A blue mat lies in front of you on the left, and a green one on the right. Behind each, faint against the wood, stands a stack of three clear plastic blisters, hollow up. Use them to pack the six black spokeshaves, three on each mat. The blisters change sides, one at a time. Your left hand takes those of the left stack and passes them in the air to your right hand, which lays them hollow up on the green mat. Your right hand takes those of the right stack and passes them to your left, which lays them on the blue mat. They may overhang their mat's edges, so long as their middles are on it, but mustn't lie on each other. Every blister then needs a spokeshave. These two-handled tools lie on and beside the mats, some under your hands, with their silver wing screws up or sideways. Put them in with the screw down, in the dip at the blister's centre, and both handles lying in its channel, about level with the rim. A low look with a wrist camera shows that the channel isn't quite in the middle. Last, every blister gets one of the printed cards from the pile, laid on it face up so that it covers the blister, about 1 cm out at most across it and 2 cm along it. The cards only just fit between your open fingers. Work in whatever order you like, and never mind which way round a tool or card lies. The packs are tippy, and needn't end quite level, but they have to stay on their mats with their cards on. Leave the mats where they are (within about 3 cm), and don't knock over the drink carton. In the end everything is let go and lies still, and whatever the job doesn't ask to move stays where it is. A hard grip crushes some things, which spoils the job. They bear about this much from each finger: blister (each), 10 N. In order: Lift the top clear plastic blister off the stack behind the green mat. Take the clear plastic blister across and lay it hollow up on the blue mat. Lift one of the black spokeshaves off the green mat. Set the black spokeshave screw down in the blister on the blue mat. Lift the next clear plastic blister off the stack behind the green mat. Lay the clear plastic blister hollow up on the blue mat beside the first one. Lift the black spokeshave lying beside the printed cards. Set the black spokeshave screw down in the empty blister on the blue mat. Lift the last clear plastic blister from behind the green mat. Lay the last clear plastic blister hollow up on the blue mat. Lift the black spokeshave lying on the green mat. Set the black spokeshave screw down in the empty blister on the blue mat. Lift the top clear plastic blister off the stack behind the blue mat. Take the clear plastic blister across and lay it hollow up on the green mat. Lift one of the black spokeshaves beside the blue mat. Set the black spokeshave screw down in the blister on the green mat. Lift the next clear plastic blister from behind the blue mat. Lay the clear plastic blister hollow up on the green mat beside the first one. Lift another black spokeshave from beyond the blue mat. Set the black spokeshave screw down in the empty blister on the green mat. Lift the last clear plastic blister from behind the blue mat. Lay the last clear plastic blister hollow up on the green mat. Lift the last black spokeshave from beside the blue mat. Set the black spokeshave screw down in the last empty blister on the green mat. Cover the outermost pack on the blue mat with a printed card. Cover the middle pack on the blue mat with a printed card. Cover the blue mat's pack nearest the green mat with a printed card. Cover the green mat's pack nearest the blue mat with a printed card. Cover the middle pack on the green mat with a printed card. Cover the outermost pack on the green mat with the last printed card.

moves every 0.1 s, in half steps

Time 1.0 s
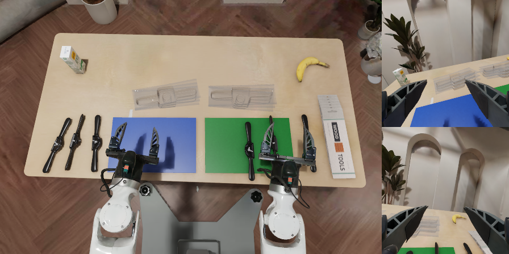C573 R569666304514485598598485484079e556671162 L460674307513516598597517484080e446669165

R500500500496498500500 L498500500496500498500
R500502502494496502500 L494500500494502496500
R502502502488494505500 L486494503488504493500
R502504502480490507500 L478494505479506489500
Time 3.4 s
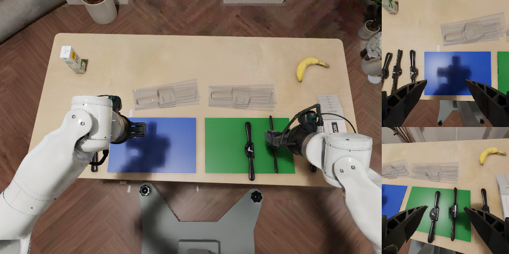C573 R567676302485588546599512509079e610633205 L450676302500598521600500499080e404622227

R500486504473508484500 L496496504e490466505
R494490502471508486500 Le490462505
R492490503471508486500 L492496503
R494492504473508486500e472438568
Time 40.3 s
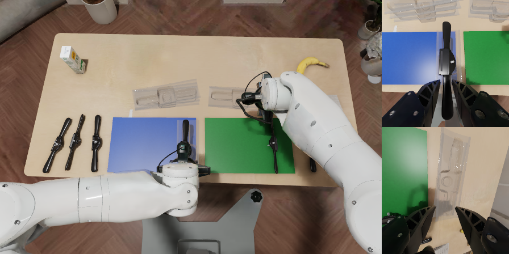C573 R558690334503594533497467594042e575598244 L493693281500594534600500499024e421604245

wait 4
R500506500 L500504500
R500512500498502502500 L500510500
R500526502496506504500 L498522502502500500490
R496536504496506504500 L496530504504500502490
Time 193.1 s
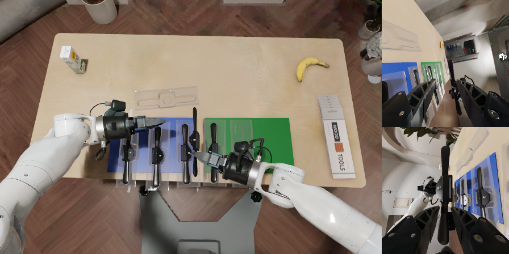C573 R502676284410524535527596502024e610626212 L477674309596523517527406479042e407617232

R556520500502502464490 L491510517518518527500
R554518501502500464490e523476479 L493508516518518527500
R554518501500500464490e519480479 L493510516518520527500
R554516501500502464490 L491512517520520527500
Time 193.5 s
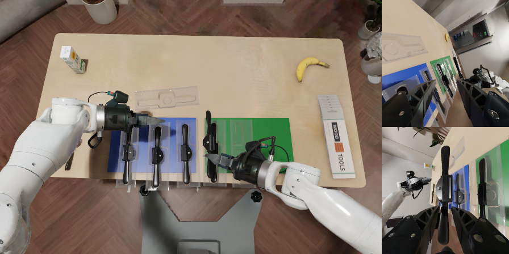C573 R514682283420548535552585501024e614621209 L475678312591541507540417462042e412614237

R554518499500502462490 L489512519520518527500
R552516501502500464490 L489512517518518527500
R552518501502500464490 L491510519518518527500
R554520501500500462490 L491510519518520527500
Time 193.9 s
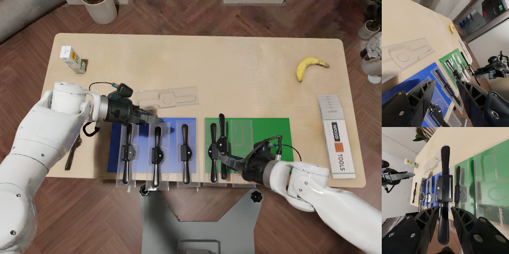C573 R525687283437569535574568500024e616616207 L473681315582558502549432446042e417611242

R550518499500500464490 L491512519518520527500
R550518501502500464490 L489514519520518527500
R544516499500500464490 L489512519520518527500
R538514500500500464490 L491512517518520529500
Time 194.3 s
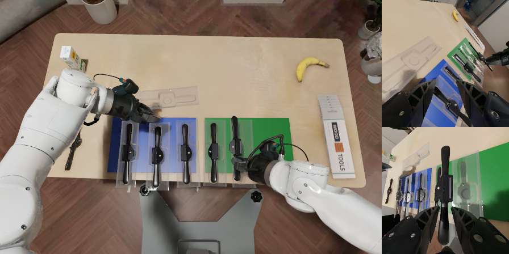C573 R536692282458584535589545499024e616614209 L470684319568573500552451430042e422607245

R522508501500500464490 L491512519518520529500
R514504501500500464490e480510531 L489512521518518527500
R506500502502498464490e474512538 L487514521518518527500
R502502498500498466490 L489514521518520527500
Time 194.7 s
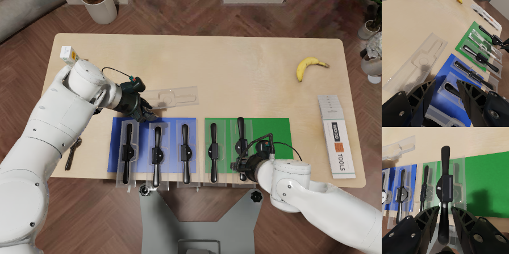C573 R540694282483592534598518499024e612615215 L467688323552585502550472418042e426604247

R502504498500498466490 L491514523518520527500
R502502502500498466490 L491514523518520527500e512496505
R498500502501500480490 L489512521518520527500e508496503
R494498504 L499510518517518523500
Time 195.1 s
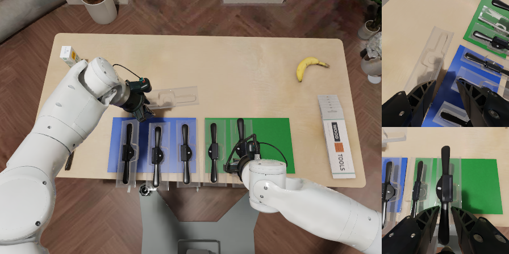C573 R541694282500594534600500499024e606615222 L464691327535593508541492409042e429603249

L503506510511512515500
L501504508509512515500
L495506512513514521500
L501504508511512515500
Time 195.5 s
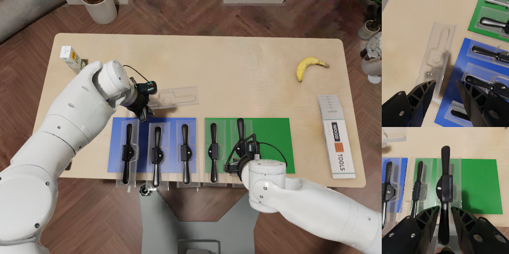C573 R541694282500594534600500499024e606615223 L463692330524596514533505406042e430600249

L500504506511514519500
L497504508516518525500
L502504506518520527500
L498504506518520527500
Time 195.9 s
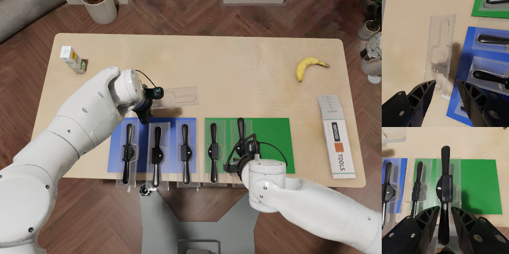C573 R541694282500594534600500499024e606615223 L462693332508597523519521404042e431597249

L502502502509512515500
L504500498502504504500
hold
hold
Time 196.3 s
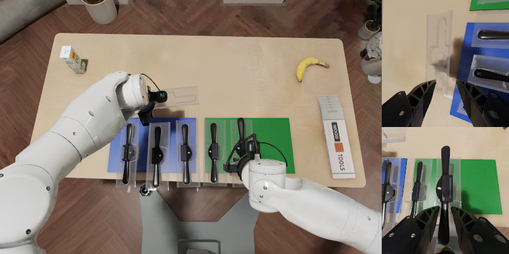C573 R541694282500594534600500499024e606615223 L462693332505597525515524404042e431596249

hold
hold
R502504500 L498504502498500502486
R502510500 L498510502498502502486
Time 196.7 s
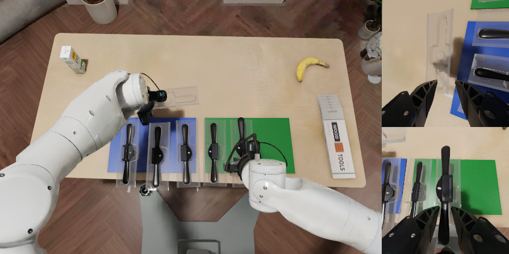C573 R541694282501594535600500499024e606616223 L462694332505597525515524404033e432597250

R504520498500500496490 L500522504498504500492
R506530496 L498530504498504500500
R504534494498500496490 L498538506496504502500
R504530494 L500538504
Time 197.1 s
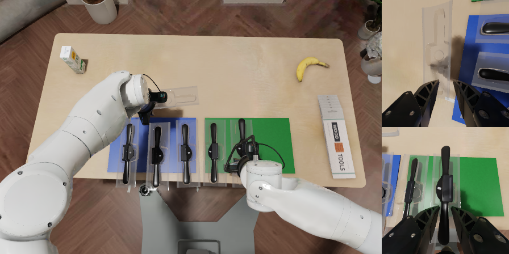C573 R542699283503594535600497499024e605617223 L461699334505597524512523403029e435601251

R500522494500500498490 L500528504498502500500
R500516496 L498522502
R500514494 L500520504498502500500
R500512496 L502518502
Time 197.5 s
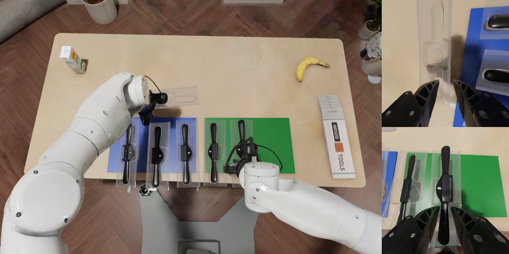C573 R543702282504593536600496499024e604618223 L461703334505597523511522403029e438605251

R498512496 L502514502
R498512496 L500514500
R498512496 L502514500
R500514496 L504512500
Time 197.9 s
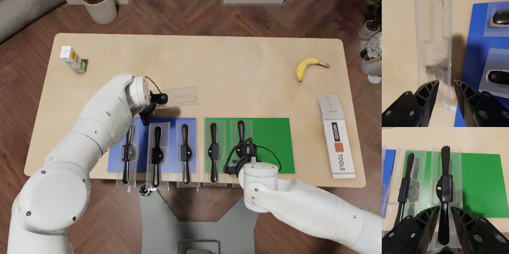C573 R543703282504593536600496499024e604619223 L461706335505597523511522403029e440607252

R500510496 L504510500
R500506496 L504510500
R498502496 L502508500
R498502496 L504504498
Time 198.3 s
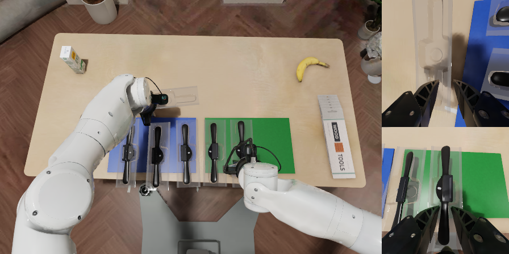C573 R543704282504593536600496499024e604619223 L461707335505597522511522403029e441608252

R498502496
R498502496
R498502496
hold
hold
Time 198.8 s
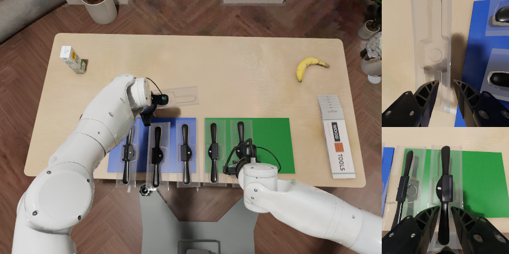C573 R543704282504594535600496499024e604619223 L461707335505597522510522403029e441608252

hold
R500500500500500500514
R500500500500500500508
R500500500500500500506
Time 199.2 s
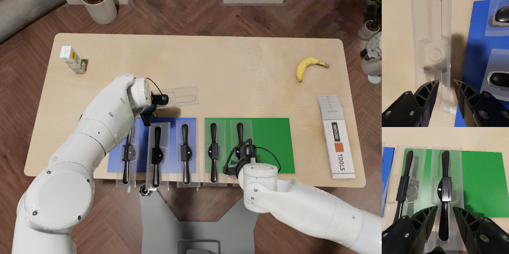C573 R543704282504594535600496499032e604619223 L461707335505597522510522403029e441608252

hold
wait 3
R500498500
R500486500
R500474500
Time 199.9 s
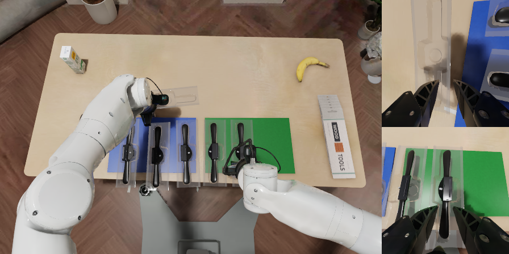C573 R542703281504594535600496499032e604619223 L461707335505597522510522403029e441608252

R502480504
R504492506
R504498502
R504498502
R504498502
R504498502
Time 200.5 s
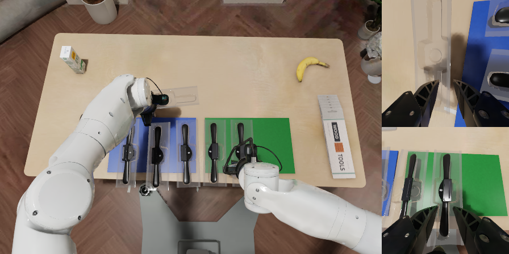C573 R542701282504594535600496499032e604618223 L461707335505597522510522403029e441608252

hold
hold
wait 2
R500494498500500500532 L500500500500500500484
R500486496500500500532 L500500500500500500484
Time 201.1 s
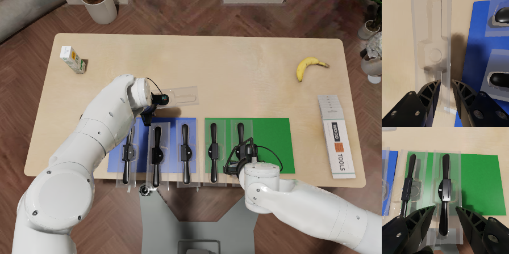C573 R542700281504594535600496499052e605618223 L461707335505597522510522403018e441608252

R496472496500494500520 L500500500500500500491
R494462496500488500500
R490458503502480502500
R487458509504472504500
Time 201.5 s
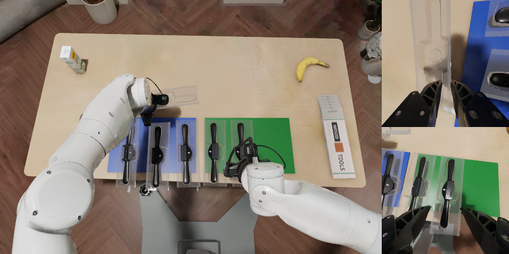C573 R541694281499594535599497511063e606615222 L461707335505597522510522403015e441608252

R485462513504466504500 L500498500
R483464515502464504500 L500494502
R483464517502464504500 L498484502
R485464519504466504500 L498474500
